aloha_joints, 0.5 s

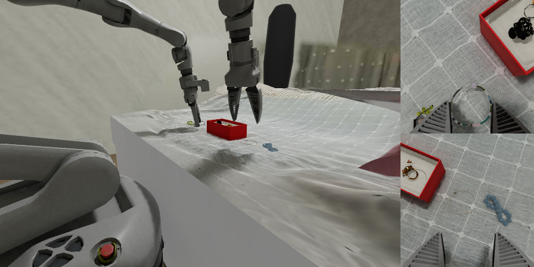R joints 48 -46 -108 -84 124 -57 -28, 609 -202 114, 28 10 -96, 35 -94 0, 73. L joints -44 18 124 -54 -94 54 -11, 661 174 35, 23 -3 -97, -63 -76 -13, 57. Camera 119 -655 221, 54 81 -24, 83 -56 0
[-0.770, 0.321, 2.161, -0.936, -1.648, 0.938, -0.184, 0.47, 0.835, -0.805, -1.891, -1.457, 2.167, -1.002, -0.497, 0.61]

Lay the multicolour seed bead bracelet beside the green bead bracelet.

[-0.731, 0.265, 2.182, -0.824, -1.603, 0.920, -0.256, 0.59, 0.835, -0.805, -1.891, -1.457, 2.167, -1.002, -0.497, 0.61]
